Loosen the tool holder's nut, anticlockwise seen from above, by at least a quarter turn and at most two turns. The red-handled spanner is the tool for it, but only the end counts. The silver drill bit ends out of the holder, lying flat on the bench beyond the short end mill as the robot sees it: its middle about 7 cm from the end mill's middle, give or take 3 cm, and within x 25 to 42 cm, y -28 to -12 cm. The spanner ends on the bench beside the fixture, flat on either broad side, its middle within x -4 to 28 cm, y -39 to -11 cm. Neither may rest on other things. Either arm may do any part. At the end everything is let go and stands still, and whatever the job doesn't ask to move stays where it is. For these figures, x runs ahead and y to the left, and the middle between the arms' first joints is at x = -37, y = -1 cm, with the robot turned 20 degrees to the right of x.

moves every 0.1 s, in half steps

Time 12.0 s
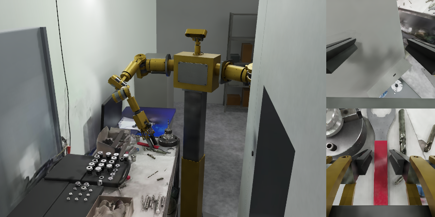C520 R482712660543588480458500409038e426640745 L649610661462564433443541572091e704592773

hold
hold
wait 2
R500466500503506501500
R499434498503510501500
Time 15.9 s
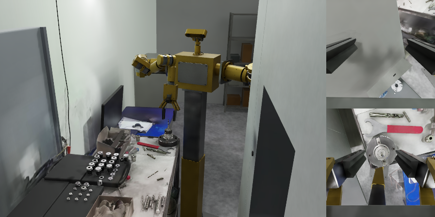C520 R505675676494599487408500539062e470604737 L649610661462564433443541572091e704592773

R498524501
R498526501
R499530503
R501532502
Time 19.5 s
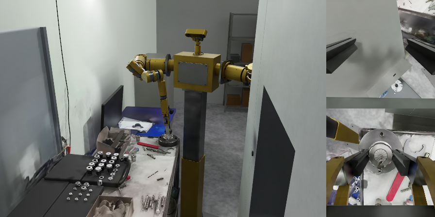C520 R505695677514599499492500400053e460612736 L649610661462564433443541572091e704592773

R500500500500500500514
hold
hold
hold
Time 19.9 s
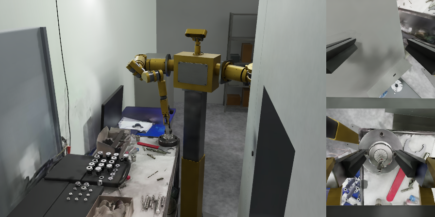C520 R505695677514599499492500400061e458613736 L649610661462564433443541572091e704592773

hold
R500478500498500488500
R502456499498500474500
R489464497497502470492
R487472498497502470492
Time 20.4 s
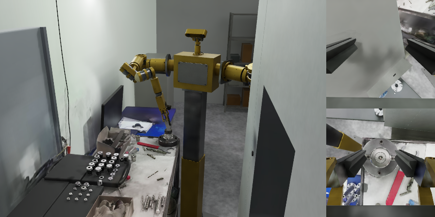C520 R507687677531595497492499400056e447618736 L649610661462564433443541572091e704592773

R487480500499500469482
R488482499499500469488
R488484499497502470482
R488484499497502468489
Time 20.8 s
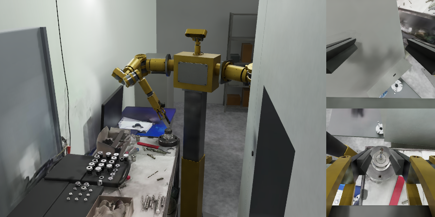C520 R506682677552585496493500400034e434626739 L649610661462564433443541572091e704592773

R488494499500502482493
R490502498
hold
hold
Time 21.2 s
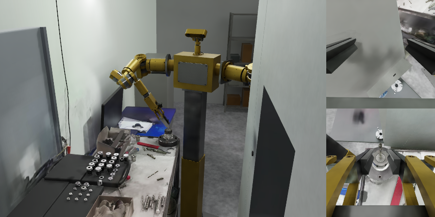C520 R504682677556582495492500400030e431629740 L649610661462564433443541572091e704592773

hold
hold
R501500502500500500486
R503498501501500497486
R500498500501500497475
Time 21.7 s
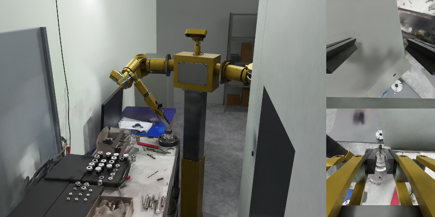C520 R505682677557582495492500400010e431629740 L649610661462564433443541572091e704592773

R500500500500500500485
R500500500500500500495
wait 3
R500492500
R500484500
R500470500
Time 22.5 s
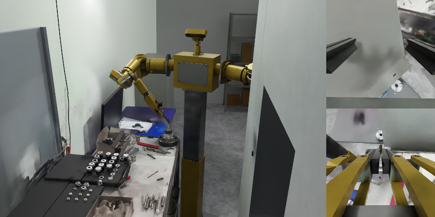C520 R505680677557582496492500400005e431627740 L649610661462564433443541572091e704592773

R500462500
R495460487491492509496
R490462476484484517496
R489464472480480522496
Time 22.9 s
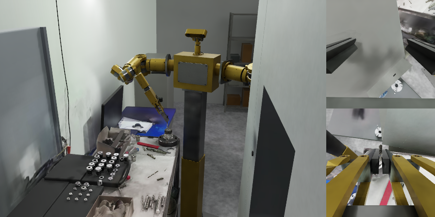C520 R503672674551586493500493400005e434619738 L649610661462564433443541572091e704592773

R489468470479478525496
R489470470479478525496
R489470470480478522496
R489472470480478522496
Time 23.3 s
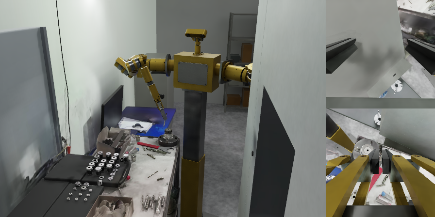C520 R499667668537592488519480404005e441607736 L649610661462564433443541572091e704592773

R489472470479478525496
R489472470479478525496
R489472470478478523496
R487472471478478523496
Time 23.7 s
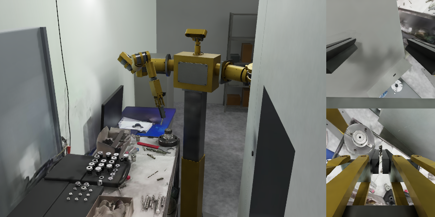C520 R496662662523595478538470413005e446600736 L649610661462564433443541572091e704592773

R485474472479478525496
R493484483489486513496
R500494496
hold
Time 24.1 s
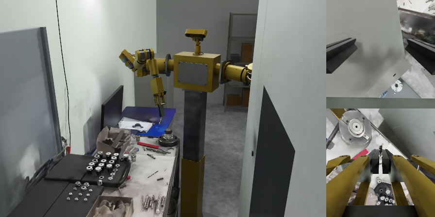C520 R495659659517595473548468419005e447598737 L649610661462564433443541572091e704592773

hold
hold
R482512483495500507496e496508500
R437544441481496524496e480530497
R387576397465488541496e458562497
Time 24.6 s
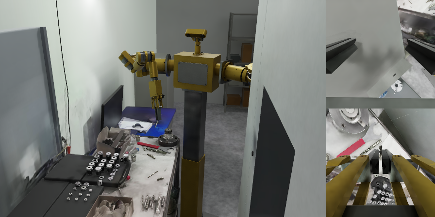C520 R486665649507593463554465424005e444602737 L649610661462564433443541572091e704592773

R358598378454476558496e440590502
R370604383452460568496e431604511
R417606413456446571496e432608520
R477606453462436565496e435604530
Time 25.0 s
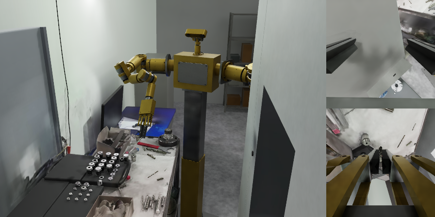C520 R466682626486570430589478460005e432621739 L649610661462564433443541572091e704592773

R529606496473434555496e441592534
R553594524481444542496e456572532
R545566530492464523496e473544521
R518532517498486508496e488518511
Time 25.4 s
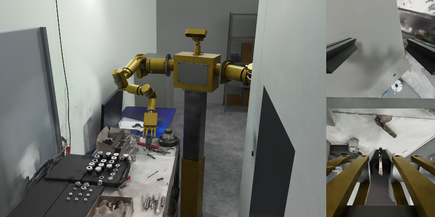C520 R475698628496558418600500494005e424634745 L649610661462564433443541572091e704592773

R500508504
hold
hold
hold
R497508490
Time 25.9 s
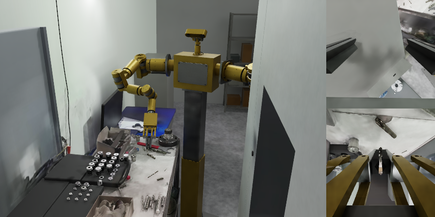C520 R475698628496557418600500495005e423635745 L649610661462564433443541572091e704592773

R497514481
R496518480
R498518479
R498520479
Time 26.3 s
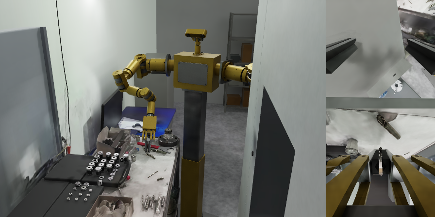C520 R473702624496557418600500495005e426636744 L649610661462564433443541572091e704592773

R498518479503500501496
R499518480
R500518479
R500520479
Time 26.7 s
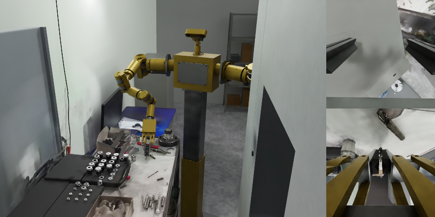C520 R473705619495558419600501495005e429637743 L649610661462564433443541572091e704592773

R500522479
R499522480
R500520482
R502516490
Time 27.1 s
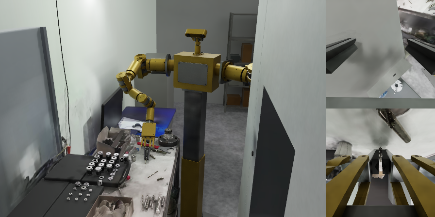C520 R472709615495558419600501495005e433639743 L649610661462564433443541572091e704592773

R502514495
R501512497
R500510500
R502506499
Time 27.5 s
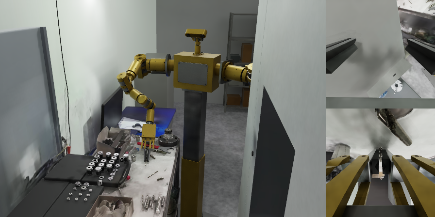C520 R473711614496558418600501495005e434639743 L649610661462564433443541572091e704592773

R502504499
R501504502500500500516
R501502502500500500516
R500502500500500500514
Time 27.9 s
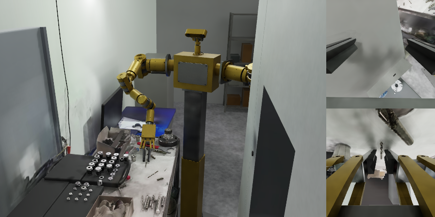C520 R472711614495557418600500494017e434640743 L649610661462564433443541572091e704592773

hold
hold
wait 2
R503488505
R504474507
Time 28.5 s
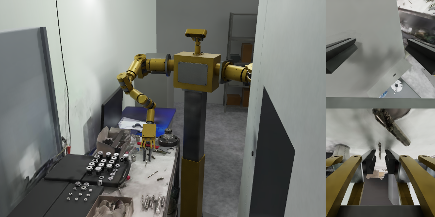C520 R473710615496558419600500495019e433639743 L649610661462564433443541572091e704592773

R503444530500500500515
R500420556500500500515
R498420564498498501538
R498430564498500501530
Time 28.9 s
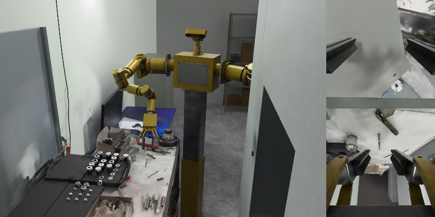C520 R474696627496558419600500495051e424633744 L649610661462564433443541572091e704592773

R499434571498500501540
R503432573498498501532
R499460541500500500522
R498486510500500500508
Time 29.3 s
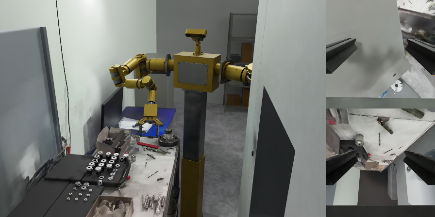C520 R475686638496558419600500495090e418628745 L649610661462564433443541572091e704592773

hold
hold
hold
hold
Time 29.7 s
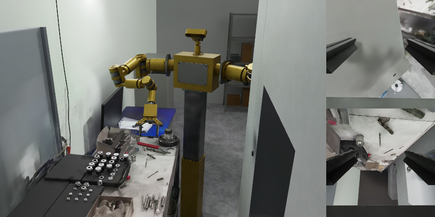C520 R474686638496558419600500495090e418628745 L649610661462564433443541572091e704592773

hold
hold
hold
hold
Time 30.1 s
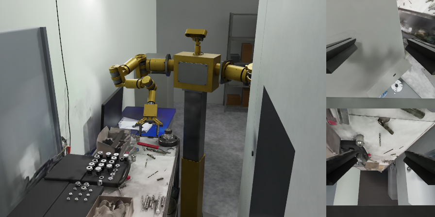C520 R474686638496558419600500495090e418628745 L649610661462564433443541572091e704592773

hold
hold
hold
hold
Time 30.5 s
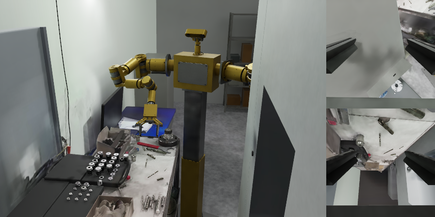C520 R474686638496558419600500495090e418628745 L649610661462564433443541572091e704592773

done
